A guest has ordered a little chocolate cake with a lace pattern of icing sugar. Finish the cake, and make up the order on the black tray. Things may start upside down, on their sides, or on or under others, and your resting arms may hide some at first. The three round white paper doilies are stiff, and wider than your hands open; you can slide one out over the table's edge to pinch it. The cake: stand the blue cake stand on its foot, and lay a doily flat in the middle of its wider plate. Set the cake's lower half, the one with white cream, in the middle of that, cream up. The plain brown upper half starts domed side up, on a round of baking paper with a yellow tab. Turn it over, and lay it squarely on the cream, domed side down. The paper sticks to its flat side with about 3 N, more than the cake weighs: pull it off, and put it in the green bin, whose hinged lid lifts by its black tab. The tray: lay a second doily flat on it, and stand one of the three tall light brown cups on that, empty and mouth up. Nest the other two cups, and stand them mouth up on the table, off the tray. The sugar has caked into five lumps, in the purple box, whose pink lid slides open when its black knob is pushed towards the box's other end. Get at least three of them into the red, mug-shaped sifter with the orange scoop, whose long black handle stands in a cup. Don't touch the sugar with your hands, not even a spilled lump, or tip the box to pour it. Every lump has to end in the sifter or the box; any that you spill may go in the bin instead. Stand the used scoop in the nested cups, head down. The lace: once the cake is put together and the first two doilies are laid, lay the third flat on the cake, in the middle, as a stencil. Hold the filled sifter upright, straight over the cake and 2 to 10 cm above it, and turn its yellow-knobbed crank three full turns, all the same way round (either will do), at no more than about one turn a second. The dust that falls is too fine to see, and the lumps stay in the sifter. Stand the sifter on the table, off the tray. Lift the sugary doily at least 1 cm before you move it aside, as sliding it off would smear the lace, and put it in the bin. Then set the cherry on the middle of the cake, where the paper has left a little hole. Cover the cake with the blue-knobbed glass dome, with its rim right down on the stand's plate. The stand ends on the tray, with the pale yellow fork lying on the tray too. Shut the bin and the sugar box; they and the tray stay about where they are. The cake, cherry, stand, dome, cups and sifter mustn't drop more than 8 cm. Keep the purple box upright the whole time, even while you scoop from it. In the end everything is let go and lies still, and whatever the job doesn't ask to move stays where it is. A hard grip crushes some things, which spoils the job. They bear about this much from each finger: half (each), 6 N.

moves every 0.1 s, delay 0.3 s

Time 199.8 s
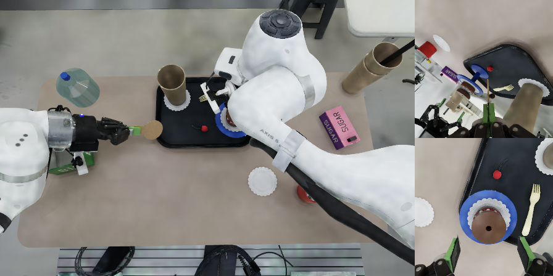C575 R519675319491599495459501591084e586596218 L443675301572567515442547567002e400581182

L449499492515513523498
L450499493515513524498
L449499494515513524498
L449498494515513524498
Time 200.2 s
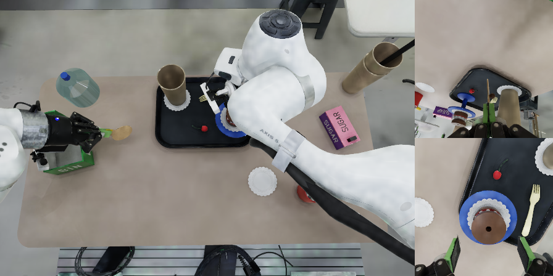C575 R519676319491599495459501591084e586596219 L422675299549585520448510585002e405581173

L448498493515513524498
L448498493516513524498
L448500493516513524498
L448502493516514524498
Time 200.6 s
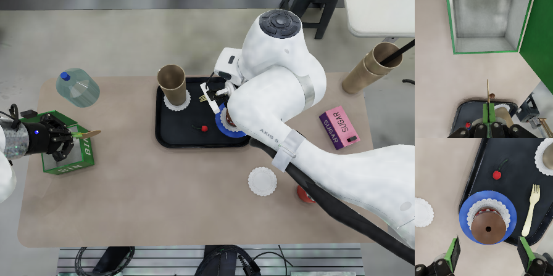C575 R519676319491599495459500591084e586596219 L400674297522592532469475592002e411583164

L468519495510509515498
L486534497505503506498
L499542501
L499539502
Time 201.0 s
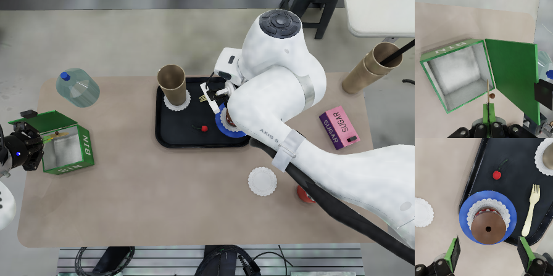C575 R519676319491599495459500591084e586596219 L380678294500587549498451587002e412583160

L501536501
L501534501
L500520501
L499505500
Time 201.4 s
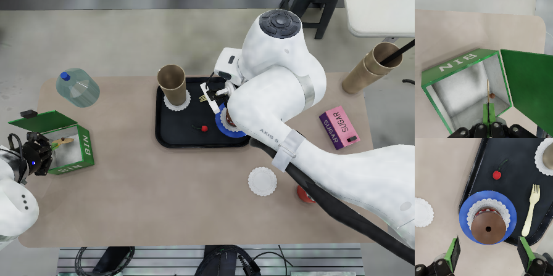C575 R519676319491599495459501591084e586596219 L380695295499587549499451587002e406581168

L500495500
L501497499
hold
hold
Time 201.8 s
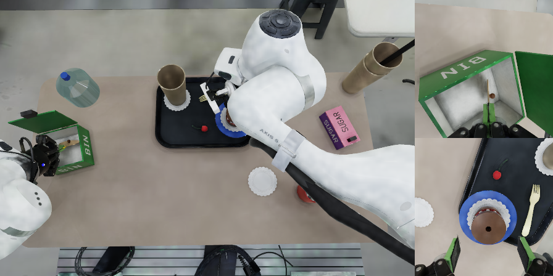C575 R519676319491599495459501591084e586596219 L380698295499587550499450587002e403581173

hold
R506503491506507490460 L500500500500500499524
R512506482512515480460 L500499500500500500524
R514510471520518474460 L500479496500501500521
R516511470523517475460 L500459491500500500512
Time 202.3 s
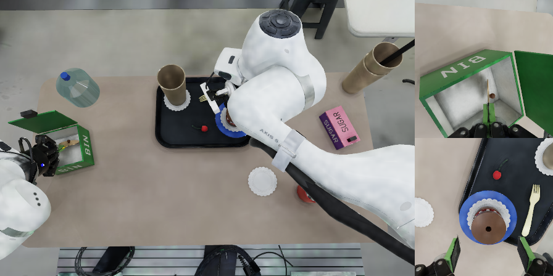C575 R521676317500600500465500594077e584593214 L380698295499587550498450587009e404581169

R522516473528515479460 L499450487
R520516472532513482466 L499458487
R521519466536507489476 L498482495
R522520464537503493485 L498495499
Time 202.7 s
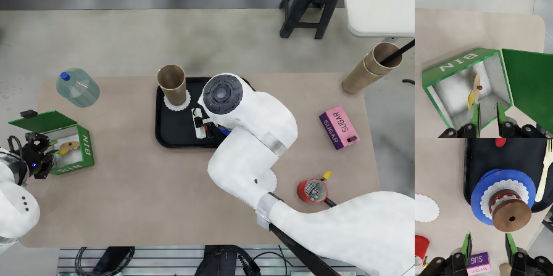C575 R528681305536589529485474596039e582587200 L380682292500586551499449586026e409583161

R515515477523500498495 L499504500
R514517478520496503500
R513519476524492509500
R523534460524485516500
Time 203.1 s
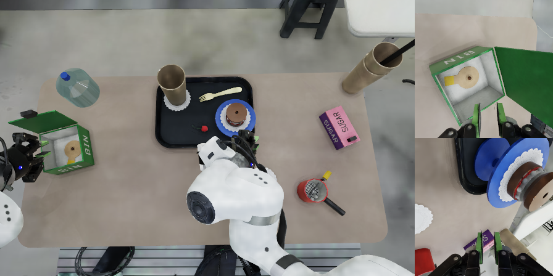C575 R534687293544566560487438577020e584583184 L380680291500587550498450587026e413584154

R522538457517482522500
R517532470506483523500
R514533476500484522500
R508521485498490513500
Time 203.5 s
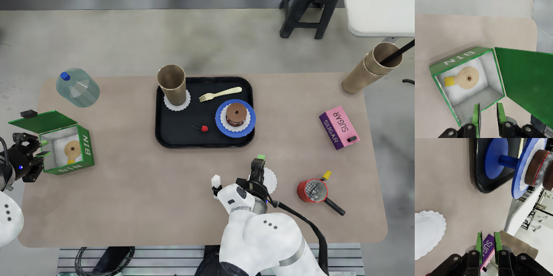C575 R541699280516554582493417556020e588581173 L380680291500587550499450587026e413584154

R504506496500496504500
R498500498
R500501497
R501502498
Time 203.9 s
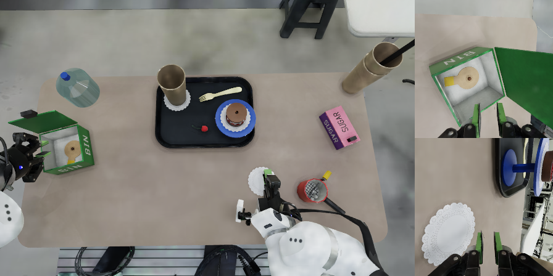C575 R544705276498556583499417556020e591581169 L380680291500587550499450587026e413584154

R501502498
R501502498
R501501498
hold
hold
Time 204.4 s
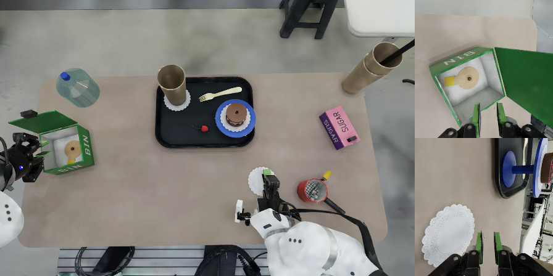C575 R544705275498556583499417556020e591581169 L380680291500587550499450587026e413584154

hold
R501510500
R501520500
R500523501
R498517501
R497508501
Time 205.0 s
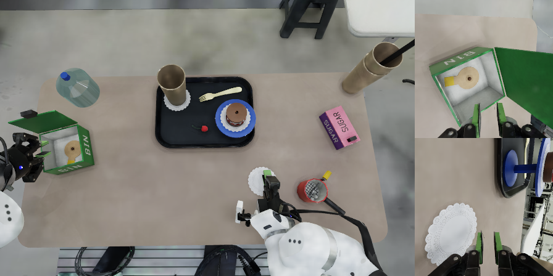C575 R545710275499556583499417556020e590581172 L380680291499587550499450587026e413584154

R499507500
R499505501
R499505500
R493505485
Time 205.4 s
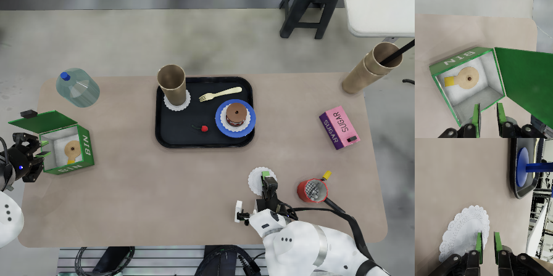C575 R544713275499556583499417556020e588581177 L380680291499587550499450587026e413584154

R487505471
R483505459
R486505459
R487504462
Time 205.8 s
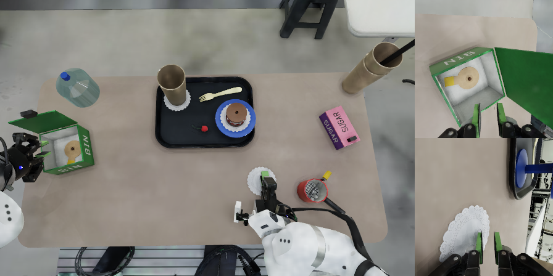C575 R541713271498555583499417555020e588581175 L380680291499587550499450587026e413584154

R486504463
R486504462
R486504463
R486504462
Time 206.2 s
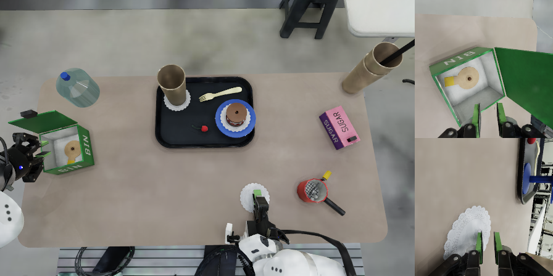C575 R534713254498555583499417555020e589582166 L380680291499587550499450587026e413584154

R486504462
R487504462
R486504463
R486504464
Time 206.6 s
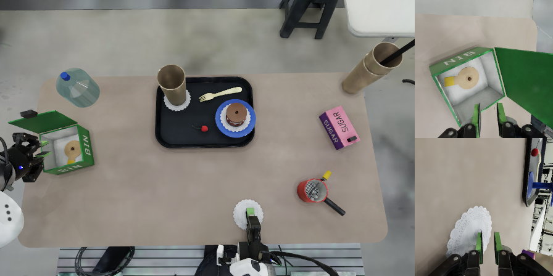C575 R529713242498555583499417555020e591582161 L380680291499587550499450587026e413584154

R486504466
R493504480
R498504492
R501504500
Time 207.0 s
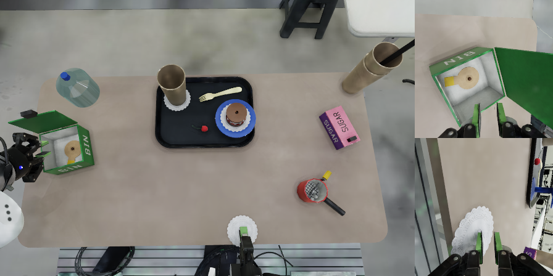C575 R523713228498555583499417555020e592582158 L380680291499587550499450587026e413584154

R501504500
R500504500
R500504499
R500504499
R501504499
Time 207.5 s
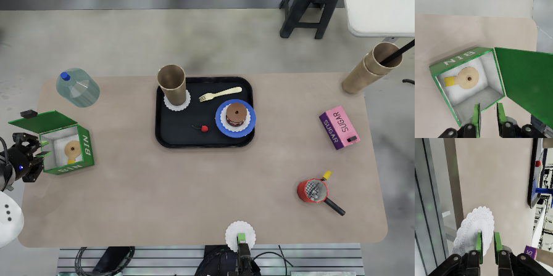C575 R523713227498555583499417555020e592582157 L380680291499587550499450587026e413584154

R501504499
R501504499
R501504499
R501504499
R501504499
R501493499
R501482499
R500485481
R499496463
R501508456
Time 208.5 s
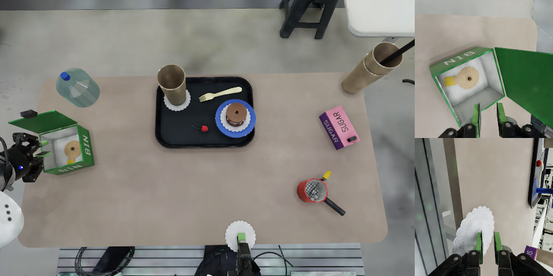C575 R523710226498556583499417556020e595583155 L380680291499587550499450587026e413584154

R499504463
R498502479
R500499493
R500506507
